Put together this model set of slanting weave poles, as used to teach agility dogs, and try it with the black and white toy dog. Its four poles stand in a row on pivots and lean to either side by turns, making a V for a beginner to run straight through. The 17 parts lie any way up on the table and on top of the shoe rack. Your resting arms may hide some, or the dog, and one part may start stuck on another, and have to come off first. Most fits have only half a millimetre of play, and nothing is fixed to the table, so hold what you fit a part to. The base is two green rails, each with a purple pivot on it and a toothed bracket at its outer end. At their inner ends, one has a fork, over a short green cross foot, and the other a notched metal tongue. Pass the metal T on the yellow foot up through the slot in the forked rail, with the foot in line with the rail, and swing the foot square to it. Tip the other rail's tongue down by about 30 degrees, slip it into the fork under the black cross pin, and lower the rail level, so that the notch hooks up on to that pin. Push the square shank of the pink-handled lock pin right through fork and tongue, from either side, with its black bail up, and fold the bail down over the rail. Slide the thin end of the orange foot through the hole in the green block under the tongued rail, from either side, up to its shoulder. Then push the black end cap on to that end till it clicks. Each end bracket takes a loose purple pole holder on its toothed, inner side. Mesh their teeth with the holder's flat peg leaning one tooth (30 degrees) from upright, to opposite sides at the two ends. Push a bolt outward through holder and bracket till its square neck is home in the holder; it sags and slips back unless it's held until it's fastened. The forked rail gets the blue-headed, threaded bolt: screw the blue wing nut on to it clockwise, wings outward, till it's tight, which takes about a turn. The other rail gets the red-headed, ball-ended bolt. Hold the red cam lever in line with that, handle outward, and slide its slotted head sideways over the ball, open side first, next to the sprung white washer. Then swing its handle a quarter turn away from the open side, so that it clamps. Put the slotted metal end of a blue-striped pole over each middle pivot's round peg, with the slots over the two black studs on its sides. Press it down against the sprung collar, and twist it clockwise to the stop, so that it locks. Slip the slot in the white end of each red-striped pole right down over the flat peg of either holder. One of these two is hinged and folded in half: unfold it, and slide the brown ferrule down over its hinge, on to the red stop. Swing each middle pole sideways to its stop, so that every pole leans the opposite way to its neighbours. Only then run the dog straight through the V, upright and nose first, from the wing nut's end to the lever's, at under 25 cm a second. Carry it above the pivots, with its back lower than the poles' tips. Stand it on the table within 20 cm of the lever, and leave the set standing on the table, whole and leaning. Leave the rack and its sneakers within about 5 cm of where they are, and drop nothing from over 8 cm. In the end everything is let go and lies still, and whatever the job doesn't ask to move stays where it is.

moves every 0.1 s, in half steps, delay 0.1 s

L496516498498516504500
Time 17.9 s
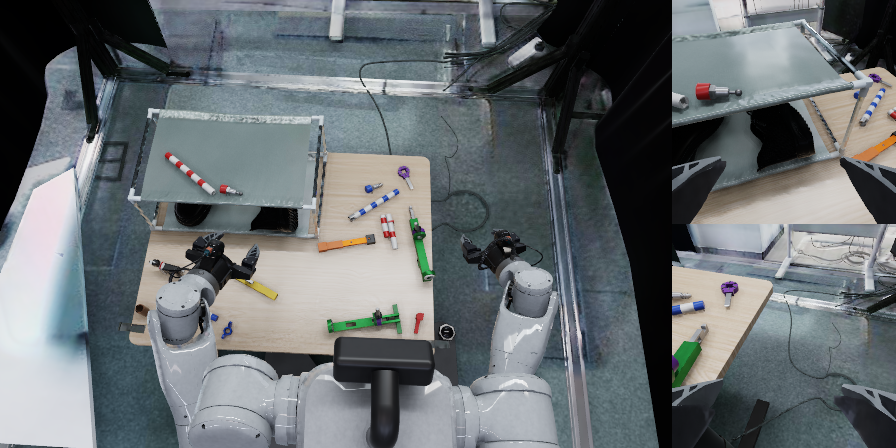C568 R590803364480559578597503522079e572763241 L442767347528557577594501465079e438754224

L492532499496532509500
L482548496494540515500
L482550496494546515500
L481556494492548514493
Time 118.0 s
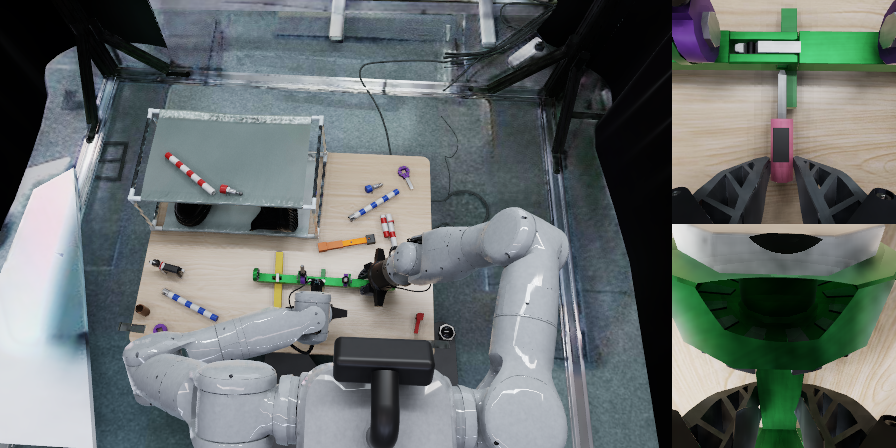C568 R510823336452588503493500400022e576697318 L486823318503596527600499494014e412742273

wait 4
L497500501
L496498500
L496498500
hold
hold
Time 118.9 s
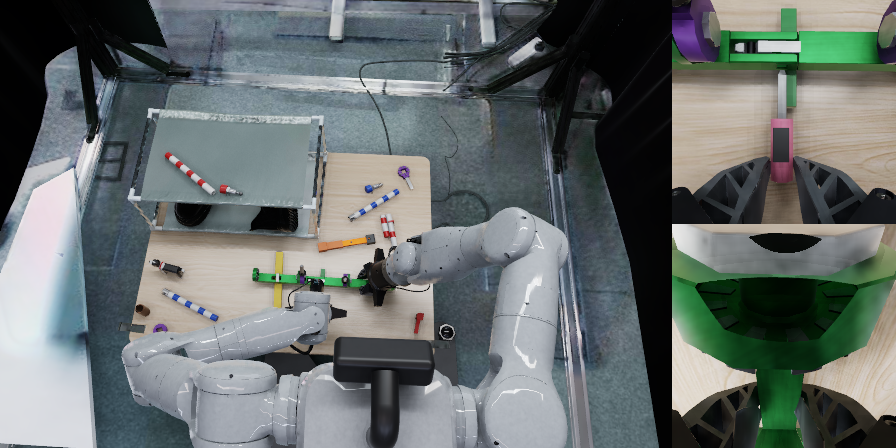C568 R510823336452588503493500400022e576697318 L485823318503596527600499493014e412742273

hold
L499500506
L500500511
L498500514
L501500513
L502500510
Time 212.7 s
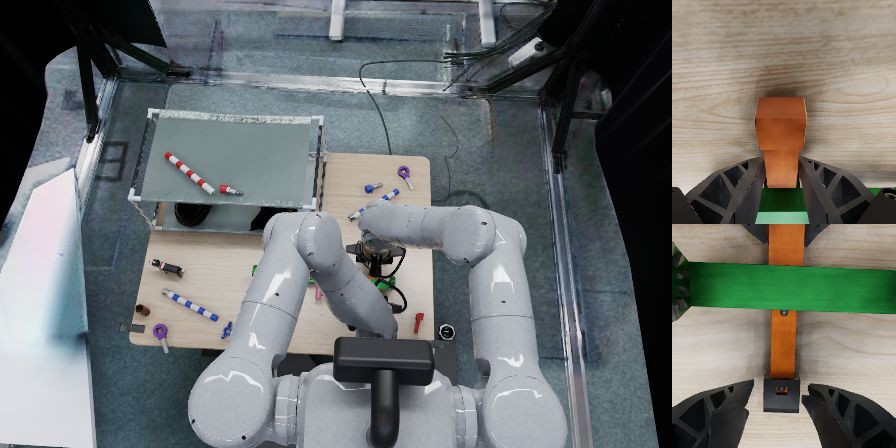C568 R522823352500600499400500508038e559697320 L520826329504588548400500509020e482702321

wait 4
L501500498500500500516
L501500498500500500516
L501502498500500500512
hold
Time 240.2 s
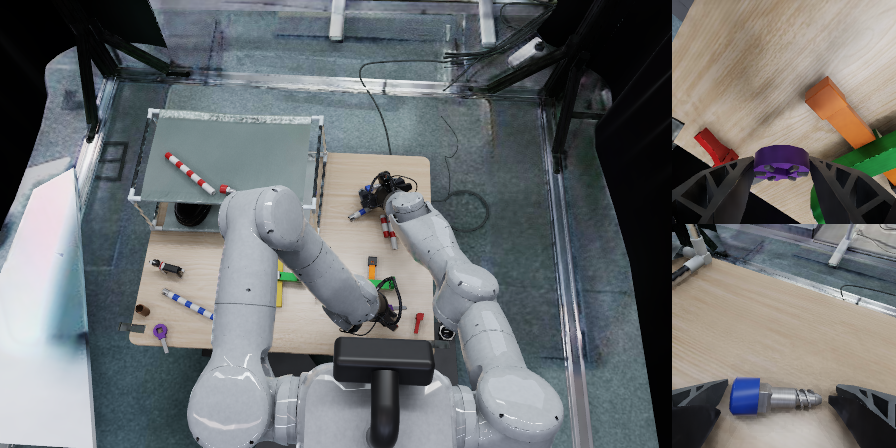C568 R525826411472568567592501538073e559736305 L529813317537592515436513575034e467686325

hold
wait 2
R500500500500500500473
R500500500500500500473
R500500500500500500483
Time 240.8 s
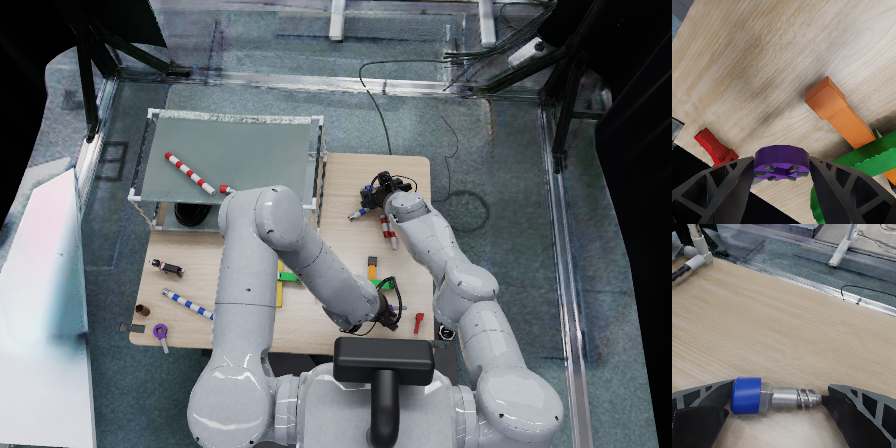C568 R524826411471568567592501539056e560736305 L529813317537592515436513575034e467686325

R500500500500500500490
R500500500500500500490
R500500500500500500490
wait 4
R502482496
R502462495
R502454490
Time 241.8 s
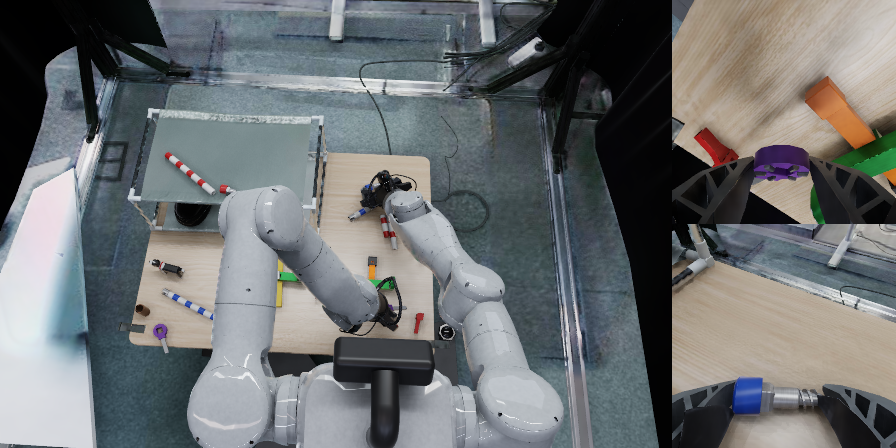C568 R525822410472568568592500539056e565736304 L529813317537592515436513575034e467686325

R499456487499496502490
R492466473499486502490
R490476463500478500490
R485494450500470500490
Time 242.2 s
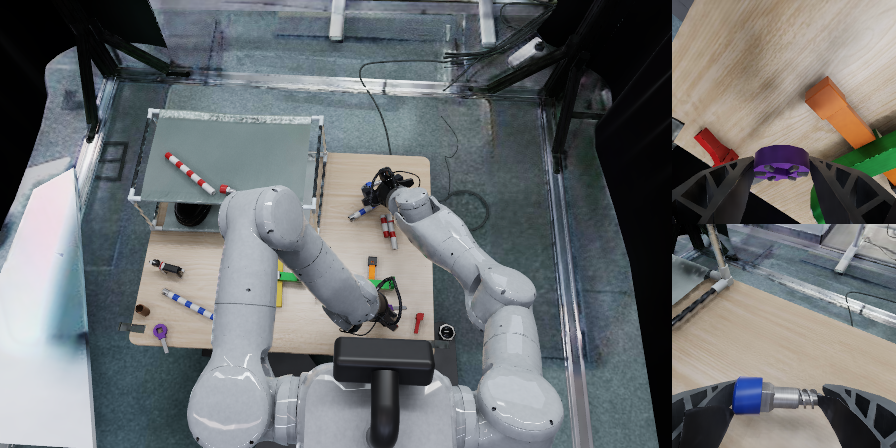C568 R523815406466568565589500546056e578736302 L529813317537592515436513575034e467686325

R482506442500464500490
R483510440500464500490
R484508443499464497490
R481506444501464498490
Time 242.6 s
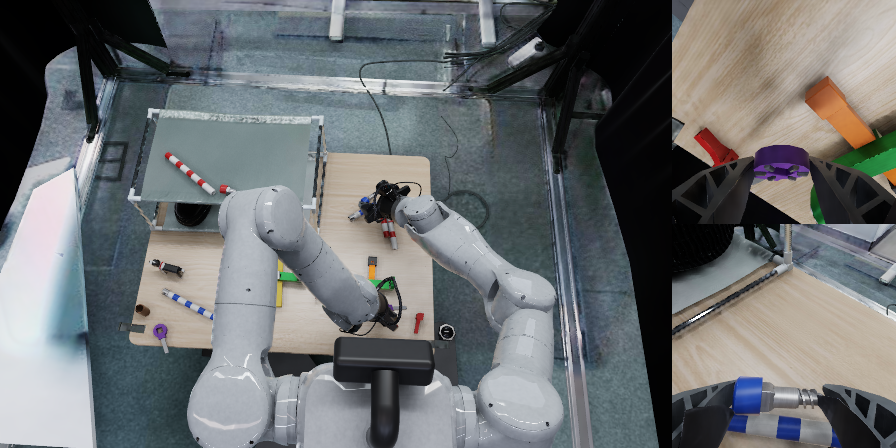C568 R519817394450568553573501568056e586735300 L529813317537592515436513575034e467686325

R480504446500464500490e517500490
R481508444500464500490e512502492
R480508446499466502490
R482510442498464499490
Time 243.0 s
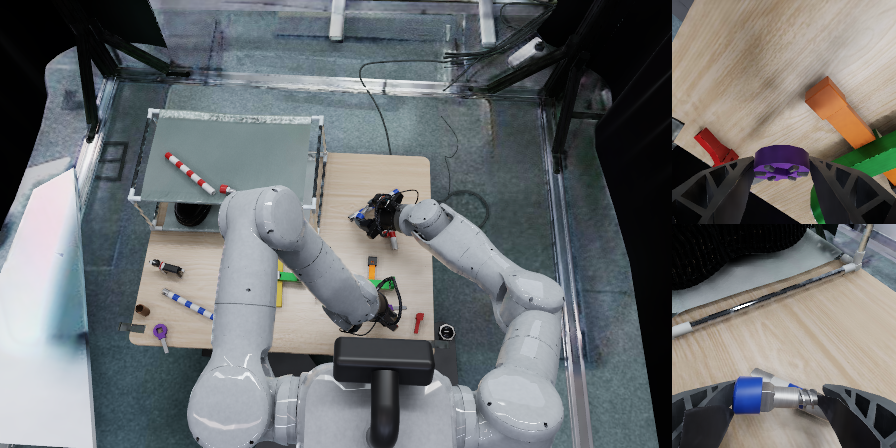C568 R514818382437568538552501585056e589734299 L529813317537592515436513575034e467686325

R483508444501464498490
R495504472501480498490
R494506473500482500490
R490504467500478500490
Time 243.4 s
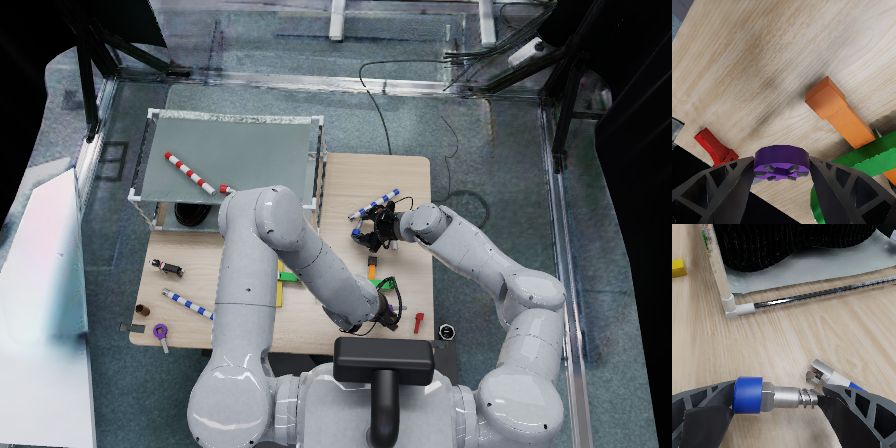C568 R511818374431568526535500594056e589733300 L529813317537592515436513575034e467686325

R489506465500478500490
R493502482500488500490
R497502488501492498490
R494502484500488500490
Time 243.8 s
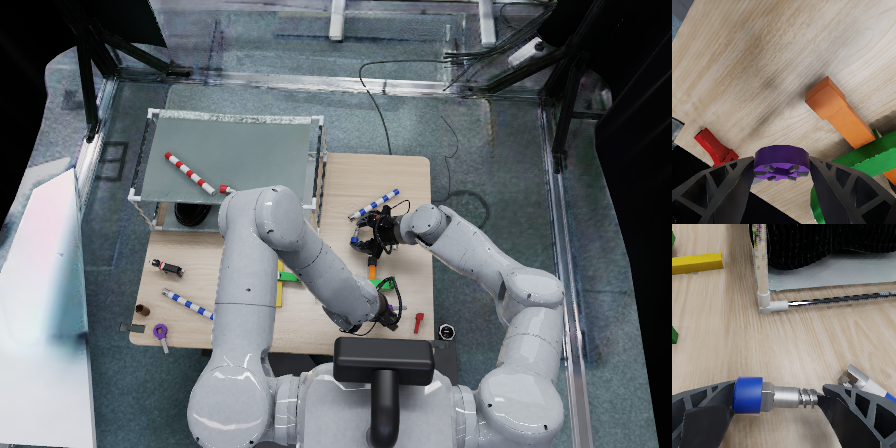C568 R509819369429568518525500597056e589732301 L529813317537592515436513575034e467686325

R493500482500488500490
R495502487500492500490
R493500486500490500490
R496502485500490500490
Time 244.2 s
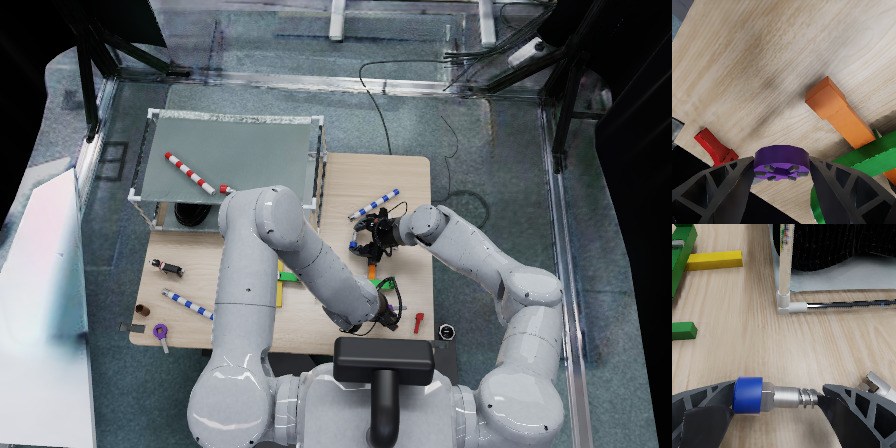C568 R508820365428568512517500599056e588732301 L529813317537592515436513575034e467686325

R495502487500492500490
R497502492
hold
hold
